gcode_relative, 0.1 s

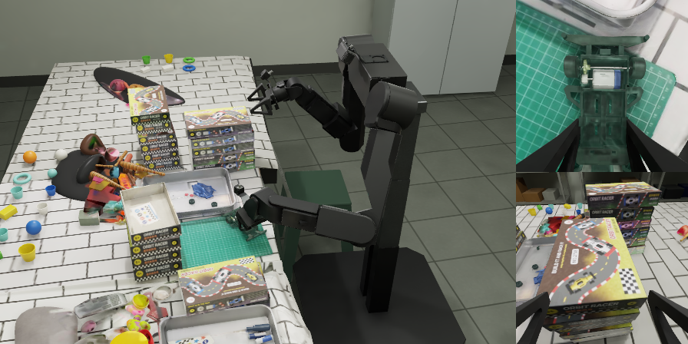R 366 -241 236, 93 0 -36, 0 -100 -2, 99. L 425 179 18, 26 -38 -89, -84 -55 -1, 45. Camera 545 1630 1222, -9 -82 -56, -99 11 0

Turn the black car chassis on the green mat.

T1 G91 G1 X0.0 Y0.0 Z0.0 A0.0 B0.0 C0.0 S99.2
T2 G91 G1 X-0.3 Y0.1 Z2.9 A0.0 B0.3 C1.5 S34.4
